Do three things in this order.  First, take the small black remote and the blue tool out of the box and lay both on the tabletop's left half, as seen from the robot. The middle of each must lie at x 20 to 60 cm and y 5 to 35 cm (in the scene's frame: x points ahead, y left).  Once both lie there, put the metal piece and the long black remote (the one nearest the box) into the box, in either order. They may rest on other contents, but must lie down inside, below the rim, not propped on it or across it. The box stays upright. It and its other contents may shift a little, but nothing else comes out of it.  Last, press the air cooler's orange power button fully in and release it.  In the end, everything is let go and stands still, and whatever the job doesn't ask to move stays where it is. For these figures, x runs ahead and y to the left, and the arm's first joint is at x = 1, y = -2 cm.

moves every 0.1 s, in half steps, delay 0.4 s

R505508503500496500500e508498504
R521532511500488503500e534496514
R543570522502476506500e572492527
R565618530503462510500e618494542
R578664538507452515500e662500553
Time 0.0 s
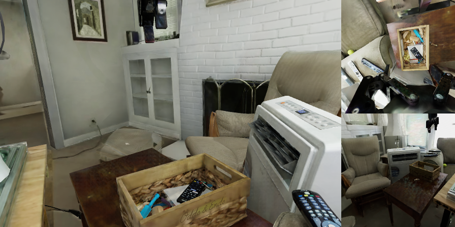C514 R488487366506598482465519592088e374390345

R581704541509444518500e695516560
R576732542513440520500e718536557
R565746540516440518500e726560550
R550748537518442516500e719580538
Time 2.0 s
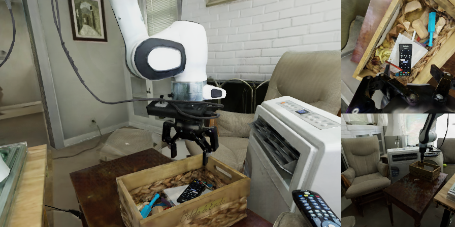C514 R504566379497600501413497549088e440410358

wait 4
R497526500500500500473
R496554501500500500473
R494584502500500500476
R497604502500500500487
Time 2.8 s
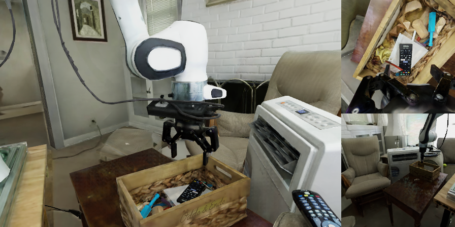C514 R504566379497600501413497549088e440410358

R503610500
R510592500
R513580500
R514568502
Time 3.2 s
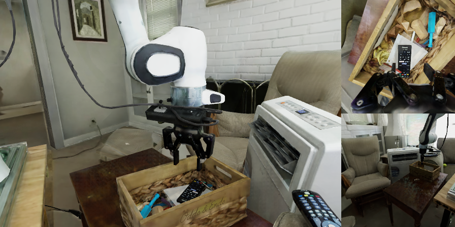C514 R502570379496600502413495549063e442412358

R513560500
R511556501
R510550500
R509544498
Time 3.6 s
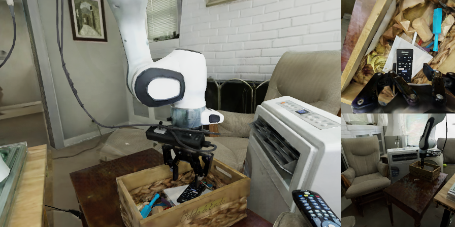C514 R501582379495600503413494550062e449420359

R509540498
R509538498
R508538497
R508538497
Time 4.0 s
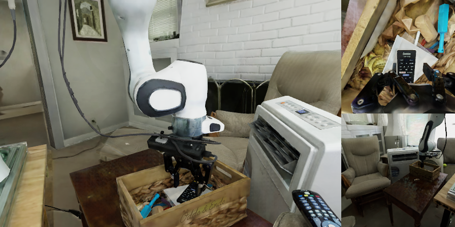C514 R501587380495600503413494550062e452425360

R506532498
R506526498
R506522498
R508518497
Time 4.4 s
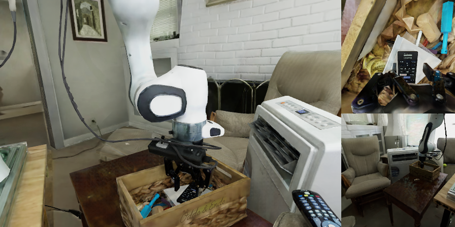C514 R501590380495600503413494550062e454427360

R508518497
R503516498
R502514499
R500508500
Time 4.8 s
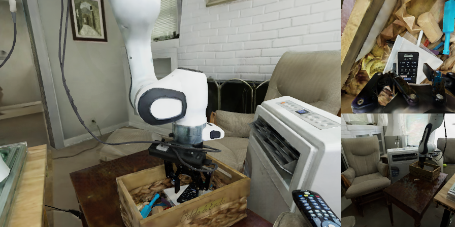C514 R502591380495600503413494550062e455428361

hold
hold
R502496499
R500496500
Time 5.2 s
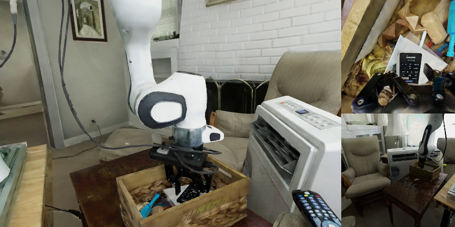C514 R502594379496600502412496548062e455430362

R499496498
R497496500
R497496500
R497496500
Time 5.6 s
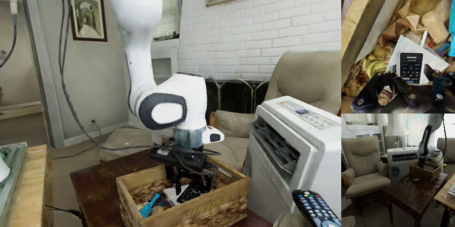C514 R502594379497600501413496549062e456431362

R497496500
R497496500
R497498500500502500460
R497498500500502500460
R497498500500500500460
R497498500500500500460
R497498500500500500460
R497498500500500500460
R477476490500500500460
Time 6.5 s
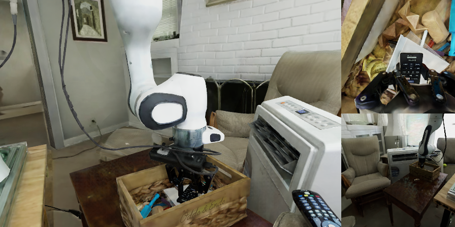C514 R503594379497600501413496549046e456431362

R457454481
R453410479
R457370481
R466340499
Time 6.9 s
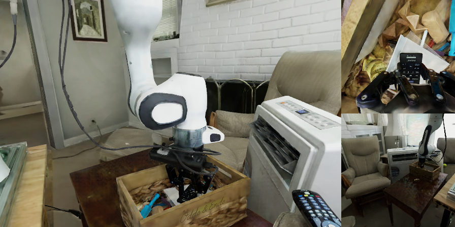C514 R502594379497600501413496549044e455430362

R466324515
R463328537
R458338554
R459368555
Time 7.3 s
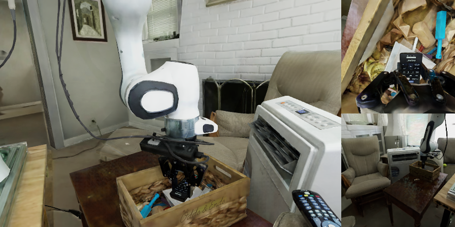C514 R498584377497600501413497550044e449421361

R464394551
R475434533
R482464519
R490484510
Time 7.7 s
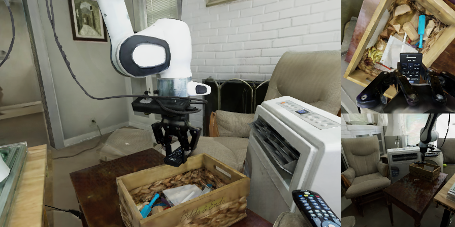C514 R495561383498600501413498548044e433405359

R493494508
R497496510
R500494510
R500494510
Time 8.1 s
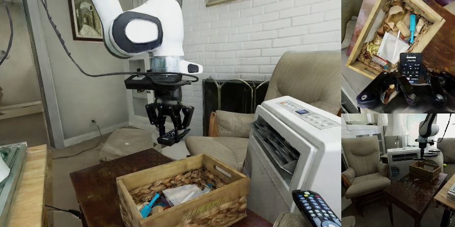C514 R491551387498600500412498548044e423399359

R502494509
R505494506
R505496503
R506498501
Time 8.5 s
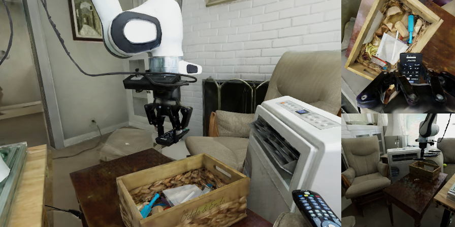C514 R490551387497600501413497550044e423398359

hold
hold
hold
hold
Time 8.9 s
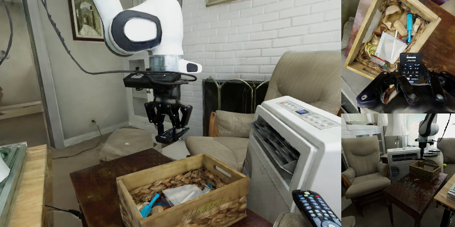C514 R490550388497600501414497550044e422398359

hold
hold
hold
hold
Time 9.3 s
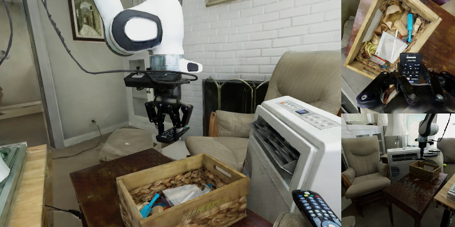C514 R491550388497600501413497549044e423398359

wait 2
R499510508e508506504
R499528537503500500490e526516517
R492558577504502502490e549534540
R484592622e571558571
R474628654e586584605
R459658670499506498490e585608637
R442680668496508495490e573628659
R432688653494506492490e550642672
R429684630493506491490e523644671
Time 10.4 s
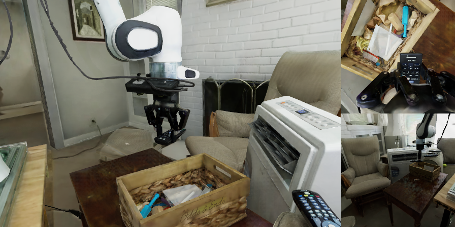C514 R488556398495600503412494548044e427402364

R435666602493504488490e498638655
R452638574494504487490e485618626
R473598547496504488490e483588588
R493558523498504491490e490554549
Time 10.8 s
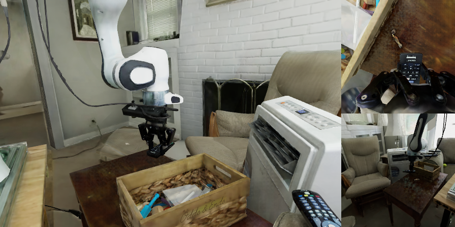C514 R476579423495600501413495548044e435417384

R507528509499504493490
R512510503502506493490
R510504500503506495490
R503504500502504496490
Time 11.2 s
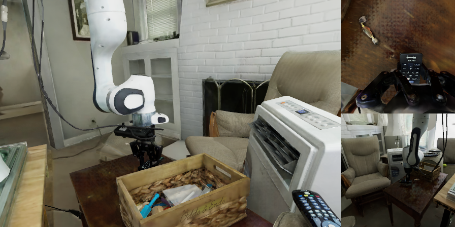C514 R466598434499600497412500547044e434432402

R498506501
R497506500
R497506500
R496504498
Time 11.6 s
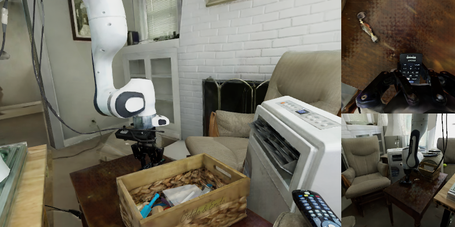C514 R468600435500600497412502548044e434435405

hold
hold
hold
R500496497
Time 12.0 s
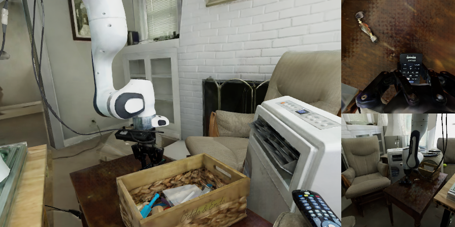C514 R468600435501600498413502549044e434435405

hold
hold
hold
hold
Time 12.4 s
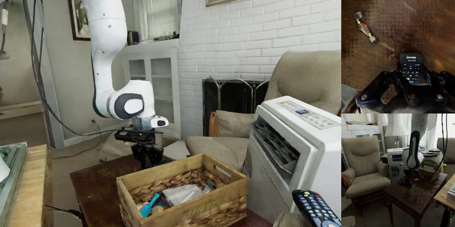C514 R468601435501600498413502549044e434436405

hold
R500500500
R500504500
R500504500500502500518
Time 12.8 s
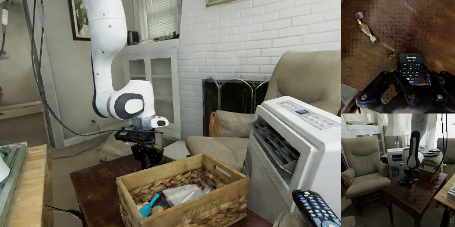C514 R468601435501600497413503549044e434436405

R500506500500502500518
R500506500500500500518
R500506500500500500511
R500478500
R499448498
R503414475501500504473
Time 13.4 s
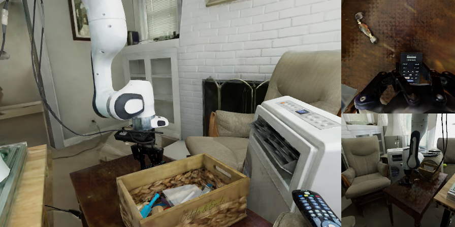C514 R468601435502600497413503549055e434436405

R504384451502500509473
R507374418501500514477
R508372394505498519487
R509374383506496521500
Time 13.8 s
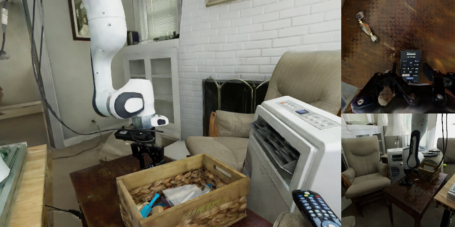C514 R468599435502600498413503549060e433433404

R507378380506496521500
R504396389506494521500
R500412403506494518500
R497426416506496518500
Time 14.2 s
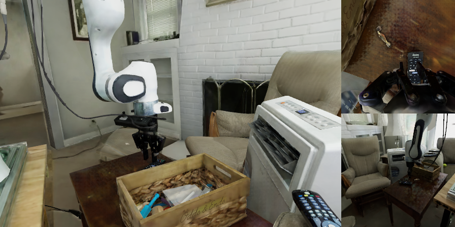C514 R471583426498600499414499552035e433420392

R498446420506496518500
R501460420508496517500
R504470418508496517500
R507484415510498515500
